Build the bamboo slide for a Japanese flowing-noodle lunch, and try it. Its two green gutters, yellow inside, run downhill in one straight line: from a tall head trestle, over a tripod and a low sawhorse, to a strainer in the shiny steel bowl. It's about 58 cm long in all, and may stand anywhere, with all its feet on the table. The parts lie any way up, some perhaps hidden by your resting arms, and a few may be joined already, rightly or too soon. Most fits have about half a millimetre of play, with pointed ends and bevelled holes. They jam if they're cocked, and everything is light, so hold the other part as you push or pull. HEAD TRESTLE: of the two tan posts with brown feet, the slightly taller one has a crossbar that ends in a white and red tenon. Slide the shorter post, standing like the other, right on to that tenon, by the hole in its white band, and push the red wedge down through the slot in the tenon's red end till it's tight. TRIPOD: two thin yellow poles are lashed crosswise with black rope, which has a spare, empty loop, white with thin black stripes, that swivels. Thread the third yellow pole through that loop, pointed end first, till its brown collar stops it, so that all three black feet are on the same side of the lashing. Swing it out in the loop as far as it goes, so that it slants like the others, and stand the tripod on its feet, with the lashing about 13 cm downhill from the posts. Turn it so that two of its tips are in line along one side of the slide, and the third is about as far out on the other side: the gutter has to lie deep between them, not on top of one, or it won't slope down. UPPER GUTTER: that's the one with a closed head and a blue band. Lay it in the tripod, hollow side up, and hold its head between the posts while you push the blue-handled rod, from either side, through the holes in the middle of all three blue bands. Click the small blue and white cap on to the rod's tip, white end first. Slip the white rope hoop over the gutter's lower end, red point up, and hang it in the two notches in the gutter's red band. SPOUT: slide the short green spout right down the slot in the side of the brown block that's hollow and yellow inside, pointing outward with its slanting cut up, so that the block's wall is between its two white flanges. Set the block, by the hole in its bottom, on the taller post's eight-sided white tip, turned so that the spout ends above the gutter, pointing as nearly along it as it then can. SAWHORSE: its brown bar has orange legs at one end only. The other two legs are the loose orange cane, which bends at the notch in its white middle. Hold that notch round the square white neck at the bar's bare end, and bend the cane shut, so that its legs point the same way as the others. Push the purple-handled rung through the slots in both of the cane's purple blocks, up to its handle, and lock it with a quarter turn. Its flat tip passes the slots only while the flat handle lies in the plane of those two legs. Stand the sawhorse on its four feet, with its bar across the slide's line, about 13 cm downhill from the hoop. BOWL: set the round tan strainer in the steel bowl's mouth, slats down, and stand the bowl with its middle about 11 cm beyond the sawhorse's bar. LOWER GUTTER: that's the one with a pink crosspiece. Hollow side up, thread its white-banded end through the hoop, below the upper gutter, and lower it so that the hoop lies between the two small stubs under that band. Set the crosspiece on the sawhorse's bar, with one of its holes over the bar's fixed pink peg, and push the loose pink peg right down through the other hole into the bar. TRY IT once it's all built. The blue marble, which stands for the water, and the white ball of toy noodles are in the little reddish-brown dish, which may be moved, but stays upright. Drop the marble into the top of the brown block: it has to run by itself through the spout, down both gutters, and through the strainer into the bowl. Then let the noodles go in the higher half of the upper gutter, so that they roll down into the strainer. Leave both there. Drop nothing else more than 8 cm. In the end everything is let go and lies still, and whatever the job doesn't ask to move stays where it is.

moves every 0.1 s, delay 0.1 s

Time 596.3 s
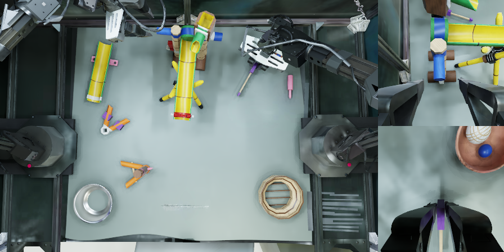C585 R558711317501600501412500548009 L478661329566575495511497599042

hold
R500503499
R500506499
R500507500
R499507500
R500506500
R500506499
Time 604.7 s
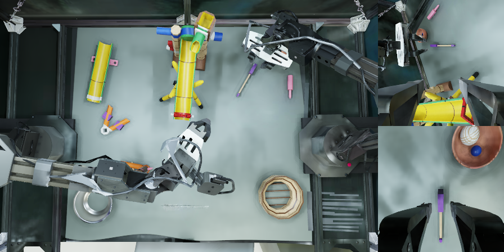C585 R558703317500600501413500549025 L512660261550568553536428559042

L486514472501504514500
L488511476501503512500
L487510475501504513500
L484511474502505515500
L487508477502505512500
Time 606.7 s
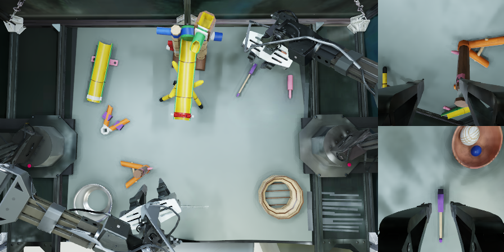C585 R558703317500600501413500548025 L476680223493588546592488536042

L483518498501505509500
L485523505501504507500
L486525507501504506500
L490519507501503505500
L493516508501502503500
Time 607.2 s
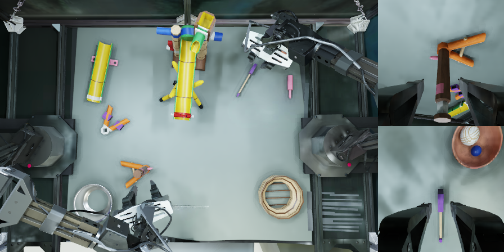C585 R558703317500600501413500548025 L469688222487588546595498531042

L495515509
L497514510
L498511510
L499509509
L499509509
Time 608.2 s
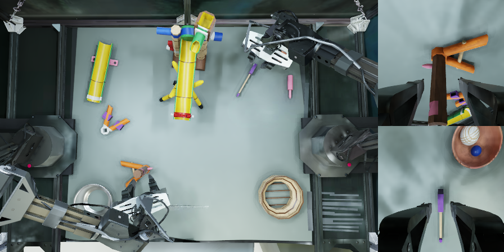C585 R558703317500600501413500548025 L467695225486588546596500529042

L500502506
L500501506
L500502506
L500502506
L501502505
L500502505
L500502504
L500502504
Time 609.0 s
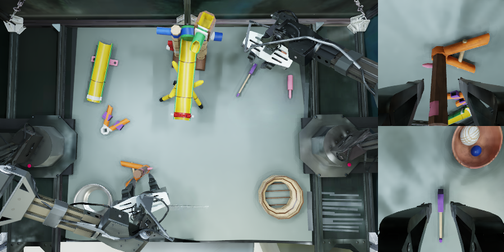C585 R558703317500600501413500548025 L467695226486587547596499530042

L500501503
L500501503
L500501503
L500501502
L500501503
L500502502
L500502503
L500502502
L500501503
L500501502
L500501502
L500501502
L500501502
L500501502
L501501502
L500501502
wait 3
L500504503
L500508504
L499511506500501500500
L499511506
L499510506
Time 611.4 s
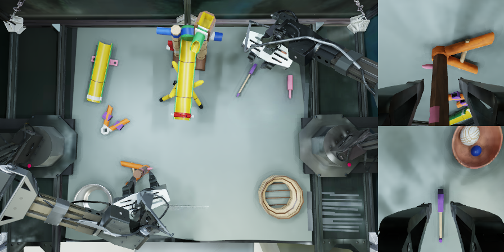C585 R558703317500600501413500548025 L467698228487587547596499529042

L499510506501501500500
L499510506
L499509505
L499508504500501501500
L499507504
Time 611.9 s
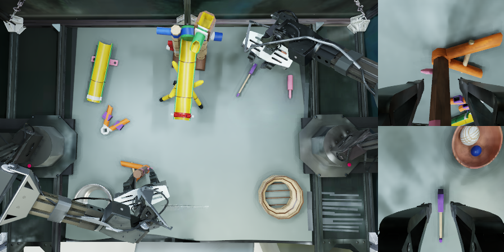C585 R558703317500600501413500548025 L467702230487587548596499528042

L499508504
L499507503
L499505502
L500502501
hold
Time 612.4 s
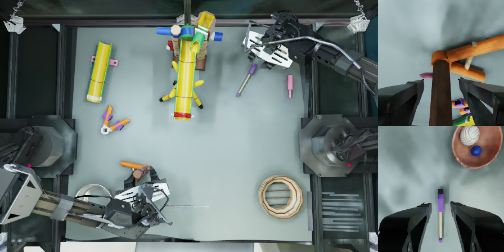C585 R558703317500600501413500548025 L466704231487587548596499528042

hold
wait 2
L499501501500501500460
L499501500500501500460
L499501500500501500472
L500500499499501500479
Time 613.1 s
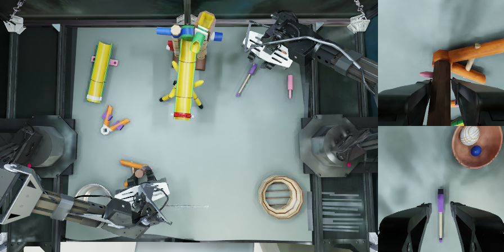C585 R558703317500600501413500548025 L466704232487587548596499527022

L499500499499500500479
L499501499499500500479
L500500499
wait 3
L500489499
L500478499500501500490
L506475498500507500490
L513476495499512498490
L519482492499517497490
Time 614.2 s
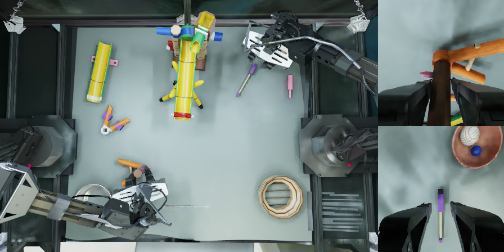C585 R558703317500600501413500548025 L466700233487586550598502522022

L523487490499521497490
L524489489499523497490
L525490489498523497490
L524490489499523497490
L523491490499523497490
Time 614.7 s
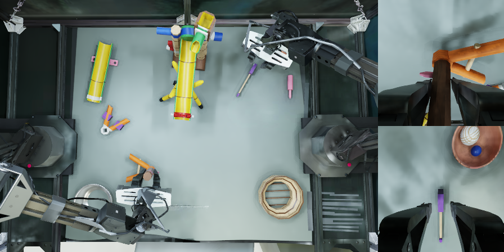C585 R558703317500600501413500548025 L475698230504587550599502489022

L521491490499523497490
L520492490499523497490
L520492491500523498490
L520492490500523498490
L520492491500523498490
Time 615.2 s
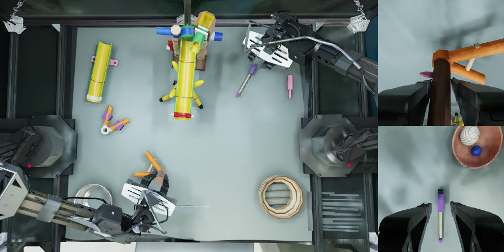C585 R558703317500600501413500548025 L483698228521587545590501456022

L521492492500523498490
L521492492500523498490
L520492494499522498490
L520492495499522498490
L520492494499522497490
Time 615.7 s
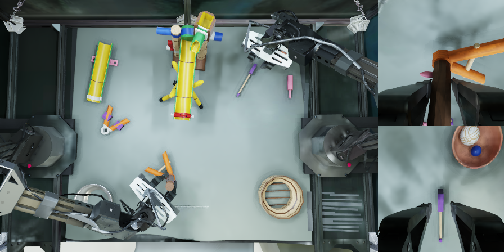C585 R558703317500600501413500548025 L490698225535587534569501427022

L521492494500522497490
L520492494500522498490
L520491493499522498490
L519491494499521498490
L514492495499513498490
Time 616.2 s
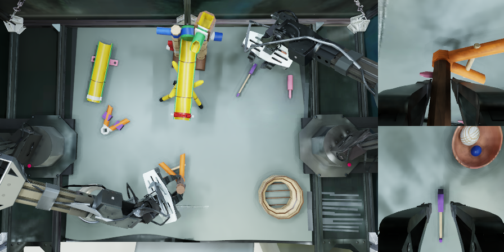C585 R558703317500600501413500548025 L499698223545587520538501407022

L511495496499509497490
L510497495499509498490
L509499496499508498490
L505502499499504499490
L502505499
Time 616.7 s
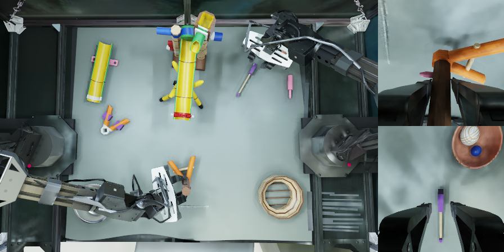C585 R558703317500600501413500548025 L502697222549586514528500404022

L501507499
L501508498
L501507499
L501504499
L501501499
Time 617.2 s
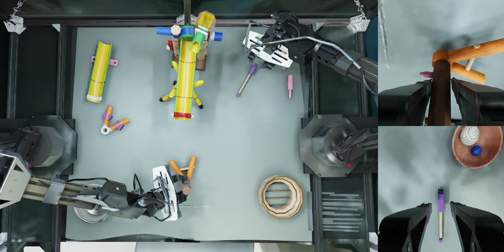C585 R558703317500600501413500548025 L502700222549586513527500404022

hold
hold
L501503500
L500506500499499500490
L499506500
L499506501
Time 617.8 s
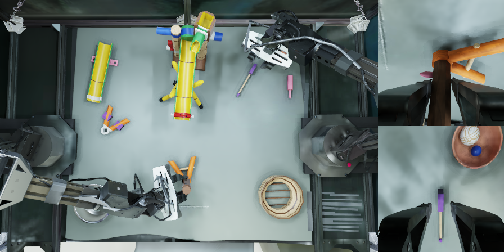C585 R558703317500600501413500548025 L501702222548587513528499404022

L500506501
L500506501
L500505501
L501503501
hold
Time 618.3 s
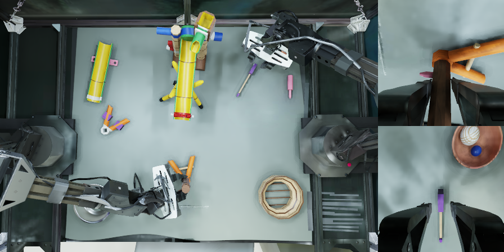C585 R558703317500600501413500548025 L501704222548586513528499404022

hold
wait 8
L500500500500499500517
L501500500499499500517
L500500500500500501514
L501497498
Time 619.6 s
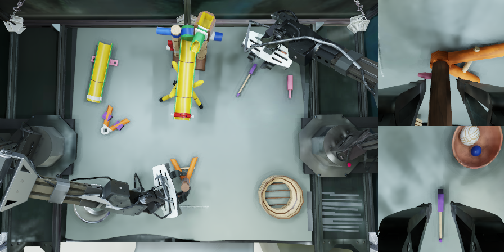C585 R558703317500600501413500548025 L501705222548587513529499404038

L501497498
L502495497
L502495497
L502495498
L502495497
L502495497
L502495498
L502495497
L502495498
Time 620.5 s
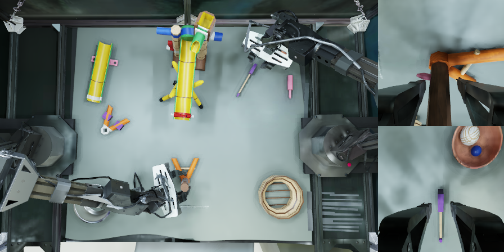C585 R558703317500600501413500548025 L501705222547587514529499404038

L502495498
L501496498
L501497498
L501496498
L501496498
L501496498
L501497499
L501497499
L501497499
L501497499
L501497499
L501497499
L501497499
L501497499
L501498500
L500498499
L500498499
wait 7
L495491499
L490482497
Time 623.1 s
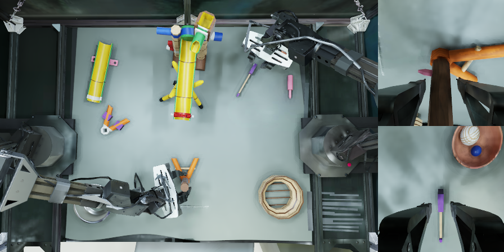C585 R558703317500600501413500548025 L501703222548587514529499404038

L486475496
L483476497
L477472500500498501500
L473467503500497502500
L473471515500494503507
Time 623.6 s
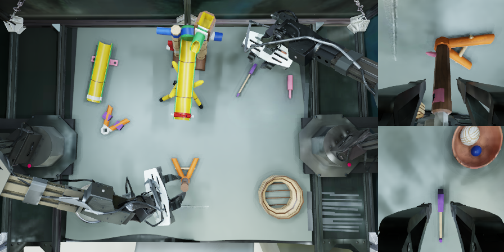C585 R558703317500600501413500548025 L494686221549586514531497405039

L474481526500491505507
L478489530500491506500
L480496536499489506500
L481501541499487507500
L480504543499486507500
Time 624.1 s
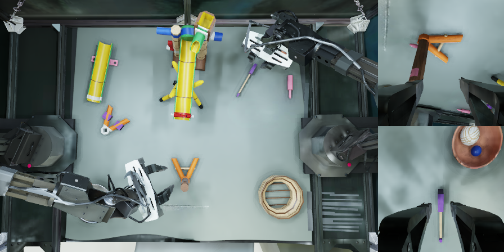C585 R558703317500600501413500548025 L487679231543589517543497410044

L479506543499486508500
L477507542498486508500
L476507541498486508500
L475508540497486508500
L473509539497485508500
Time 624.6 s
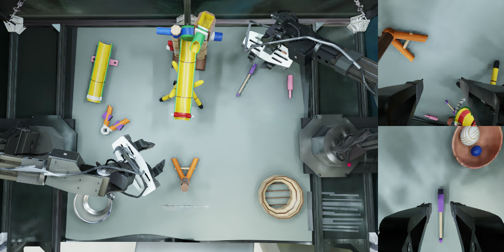C585 R558703317500600501413500548025 L479678248532592521560498420044

L473510535496486507500
L471510534496486507500
L470511533496486508500
L471510530496486508500
L469511529495486508500
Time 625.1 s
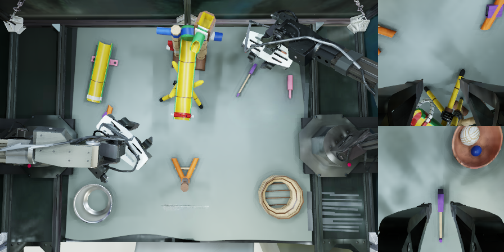C585 R558703317500600501413500548025 L468678262521595521575498434044

L466512528494485508500
L469512524495487507500
L467513522494486507500
L463514520493485507500
L468513517493487507500
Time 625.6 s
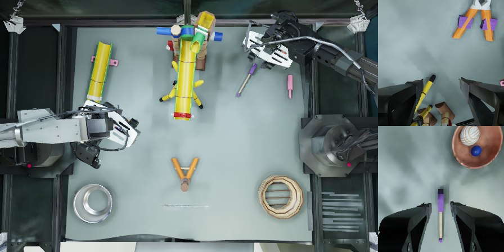C585 R558703317500600501413500548025 L456679272512598517587498451044

L466514515493486507500
L463516514491485507500
L469516511492487506500
L469521509492487506500
L467528506491486506500
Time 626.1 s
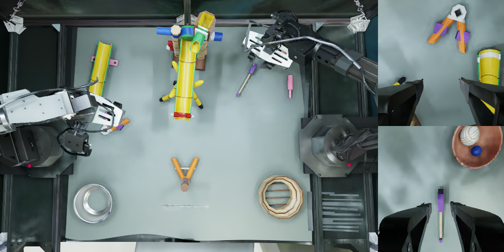C585 R558703317500600501413500548025 L444681278506599509595498468044

L472525505492489505500
L479531503494492504500
L485535499496495504500
L487537498496496504500
L487534498496496504500
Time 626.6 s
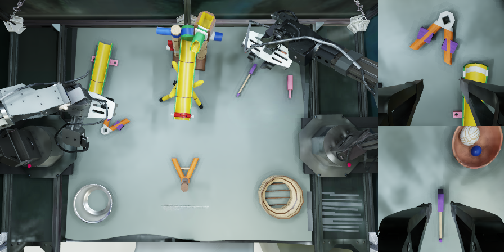C585 R558703317500600501413500548025 L437692280504600503598497479044

L490529498496497504500
L491526497497498504500
L492524496497499504500
L492522496497499504500
L492520497497499504500
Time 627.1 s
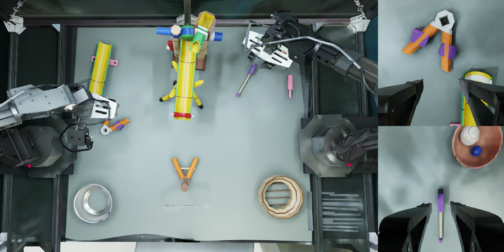C585 R558703317500600501413500548025 L437698280504600503598497480044

L492520497497499504500
L492519497497498504500
L491519496497499504500
L491515496498499504500
L491513496498499504500
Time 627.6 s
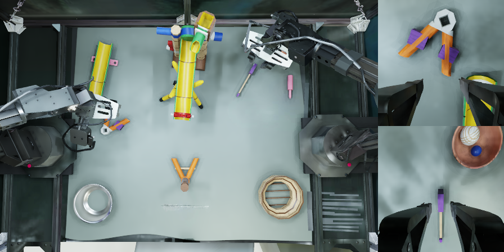C585 R558703317500600501413500548025 L437701280504600503598497480044

L492511496498499504500
L492511496497498505500
L491511496497498505500
L492510497498498504500
L493510497498499504500
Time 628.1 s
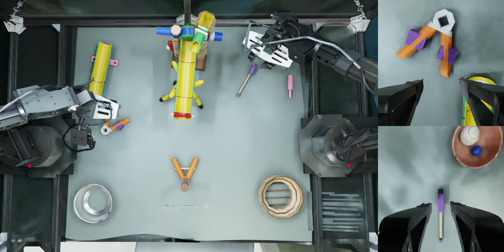C585 R558703317500600501413500548025 L436701280503600503598497481044

L493510497498499504500
L492510497497499504500
L492510497497499504500
L493509496498499504500
L493510497498499504500
L493510497498499504500
L493510497498498504500
L492510496497498504500
L491512496497498505500
L489514495496498505500
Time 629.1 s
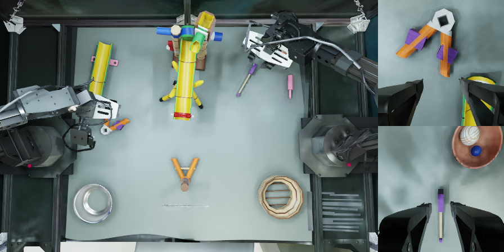C585 R558703317500600501413500548025 L436702280503600503598497481044

L489515495496498506500
L487516494496498506500
L488514494496498506500
L490512495497498505500
L492509497498499504500
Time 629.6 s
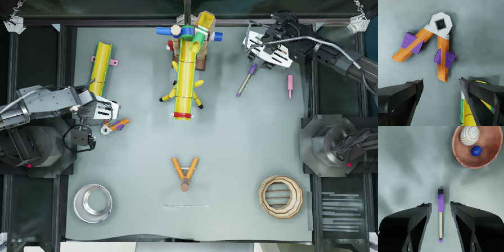C585 R558703317500600501413500548025 L435703279501600501598499481044

L494506498498499502500
L496505498499499502500
L497503499499500501500
L497504499
L496505499
L495506498499499503500
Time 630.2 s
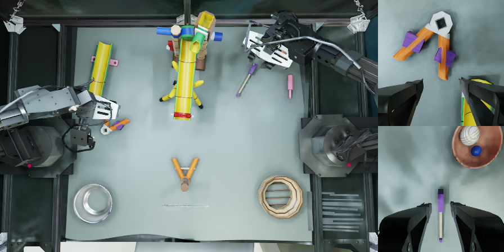C585 R558703317500600501413500548025 L436702279502600502598498481044

L495506498499499503500
L496506498499499502500
L496507498498498502500
L496507498498498503500
L496507498498499503500
L496507498498499503500
L496507498498499503500
L495507497498499503500
L495507498498499503500
L496507498498499503500
L495508497498498503500
L494509497497498504500
L493510497497498504500
L492511496497498505500
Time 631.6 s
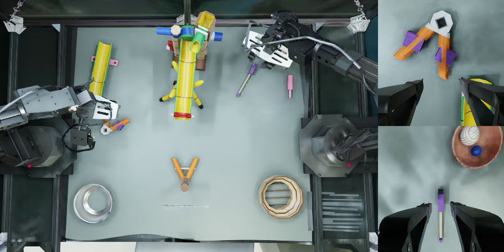C585 R558703317500600501413500548025 L436702279502600502598498481044

L493511496497498504500
L493510496497498504500
L494508497498499503500
L495507498499499503500
L496505499
L496505498499499502500
L497505498
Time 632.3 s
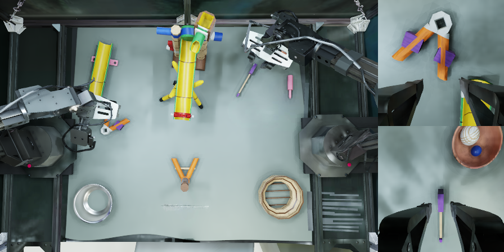C585 R558703317500600501413500548025 L435703280502600502598499481044

L497505498
L496506498
L496506498498499502500
L496506498
L496506498498499502500
L496507498498499503500
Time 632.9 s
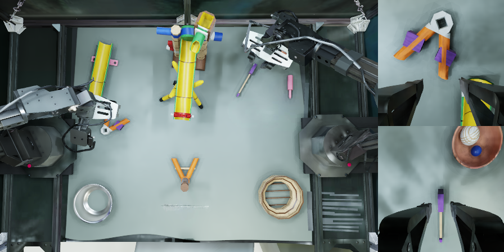C585 R558703317500600501413500548025 L436702280502600502598498481044

L496507498498500503500
L496507498498500503500
L496507498498499503500
L495507498498499503500
L496507498499499503500
L496507498498499503500
L496507498498499502500
L496507498498499502500
L496507498498499503500
L495507498498499503500
L495507498498499503500
L495507498499499503500
L495507498499499503500
L496507498498499503500
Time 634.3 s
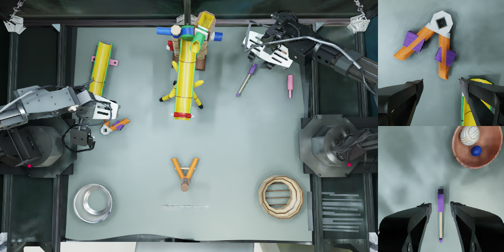C585 R558703317500600501413500548025 L436702280502600502598498481044

L496507498498499503500
L496507498498499503500
L496507498498499503500
L495507498498499503500
L496507498498499503500
L495507498498499503500
L495507498498499503500
L496507498498499503500
L496507497498499503500
L496507497498499503500
L496507498498499503500
L495507498498499503500
L495507498498499503500
L495509497498499503500
L494510497497499504500
L493511496497498504500
L492512496497498505500
L493511496497498504500
L493510497497499504500
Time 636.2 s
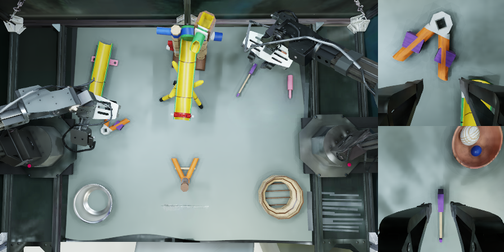C585 R558703317500600501413500548025 L435703279502600501598499481044

L494508497498499503500
L495507498499499503500
L496505499
L496504499499500502500
L497504499
L497505499
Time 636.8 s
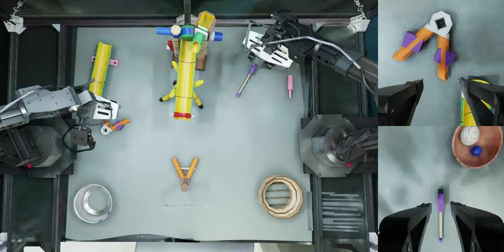C585 R558703317500600501413500548025 L436702280502600502598498481044

L496506498
L496506498
L496506498498499502500
L496506498498499502500
L496507498498499503500
L496507498498499503500
L496507498499499503500
L495507498498499503500
L496506498
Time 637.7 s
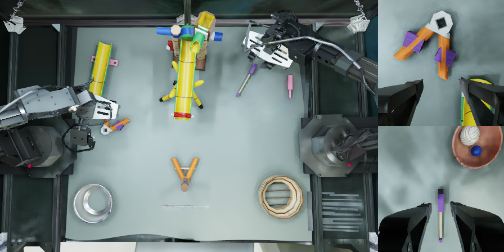C585 R558703317500600501413500548025 L436702280502600502598498481044

L495507498498499503500
L496507498498499503500
L496506498
L496507498498499503500
L496507498
L496507498
L496507498
L497506498
L496507498
L496507498
L496507498
L496506498
L496507498
L497505499
L497506498
L497505498
L497505498
L497505499
L497505499
L497505499
L497505499
L497505498
L497505499
L497506498
L496506498
L496507498
L495507498498499503500
L495507498498499503500
L495507497498499503500
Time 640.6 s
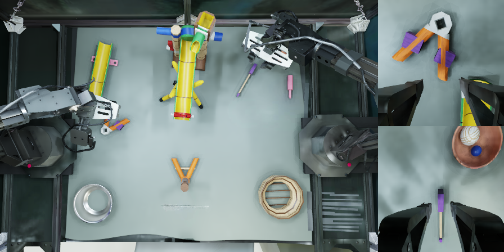C585 R558703317500600501413500548025 L435703279501600501598499481044

L496506498
L497505499499499502500
L497504498
L498503499499499501500
L497503499
L498503499
L497504499
L497504499
L497504499
L497504499
L497503499
L497504499
L497503499
L497504499
L497504499
L498503499
L498503499
L497504499
L497504499
L497512499
L498518499
L496518498
L494518498
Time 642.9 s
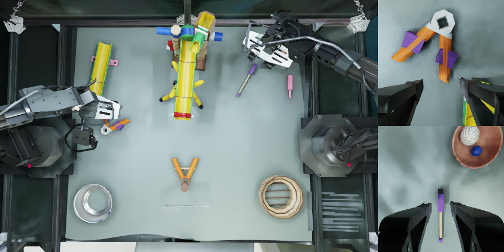C585 R558703317500600501413500548025 L436706280502600501598498481044

L494518497
L494518497
L493514497
L493512497
L493513497
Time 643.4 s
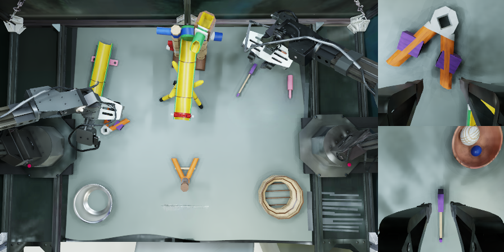C585 R558703317500600501413500548025 L436710280502600501598498481044

L493513497
L493513497
L492514497
L493511497
L493508497
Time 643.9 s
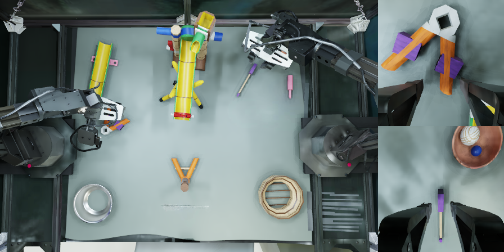C585 R558703317500600501413500548025 L437713280502600501598498481044

L492506497
L492506497
L492506497
L492506497
L492506497
L492506497
L492506497
L492506497
L494505497
L494505497
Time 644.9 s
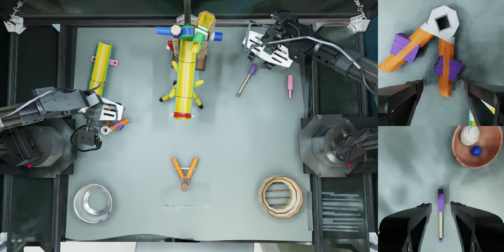C585 R558703317500600501413500548025 L436713280502600501598498482044

L494505497
L494505497
L494505498
L494505498
L494505498
L494505497
L494505497
L494505498
L494505498499500502460
L494505497499500502460
L496504497499500501470
L496505497499500501485
L496505497499499501486
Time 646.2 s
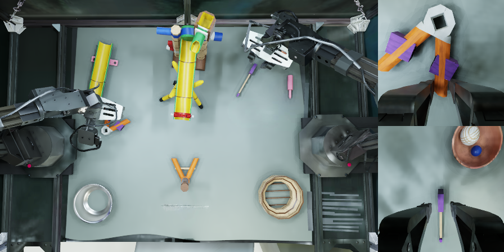C585 R558703317500600501413500548025 L436713280501600501598499482015

L496504497499500501486
L496504497
L496505497
L496504497
L496504496
L496504497
L496505497
L496504497
L496504497
L497504497
L497504497
L496504497
L496504497
L496504497
L497504497
R494495502506495502474 L497493497
R488490505511490505474 L498482497
R483485504514486506487 L510473498
R481483502515486507500 L524469501
R486487501511490505500 L523477501
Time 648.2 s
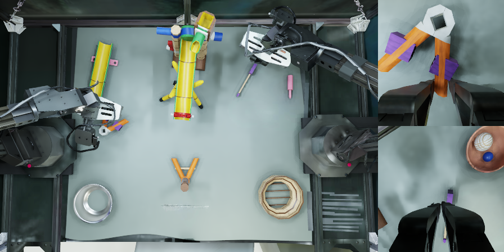C585 R553699319492599514408488537000 L437706279500600500598500482015

R488488500509490504500 L527479499
R489488500509490504500 L532479498500501500490
R487486500510489505500 L537477496
R486485498511489505500 L538476494500502500490
R486484498511489505500 L537476492
